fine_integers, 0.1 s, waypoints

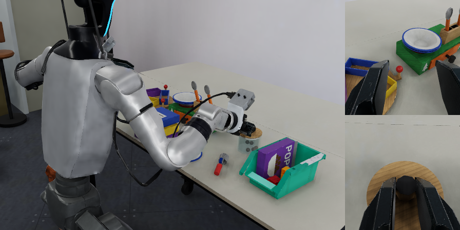R 373 -223 70, 88 -1 -47, -2 -100 0, 16. L 280 219 169, 77 -60 -22, -60 -80 7, 42. Camera -430 -789 526, 61 68 -40, 75 -67 0
37256,-22299,7021,26915,-239,16098,1647,28028,21866,16933,20641,-6299,16088,4151

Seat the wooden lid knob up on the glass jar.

37173,-22251,6841,26943,-232,16072,0,27984,21826,16978,20667,-6181,16157,4156
